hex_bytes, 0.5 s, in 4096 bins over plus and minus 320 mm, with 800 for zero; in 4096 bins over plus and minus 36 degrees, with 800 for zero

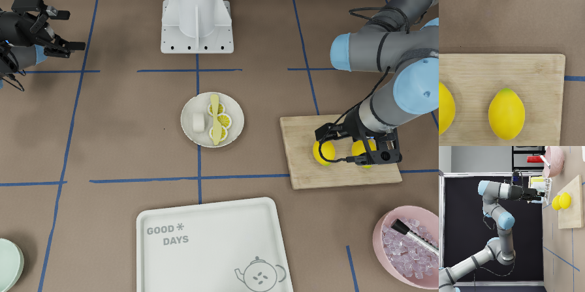R -301 495 504, 100 0 0, 0 100 0, 87. L 333 640 313, -1 99 16, -100 1 -9, 88. Camera 801, 4 91 41, 100 -5 0

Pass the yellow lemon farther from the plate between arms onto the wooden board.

done
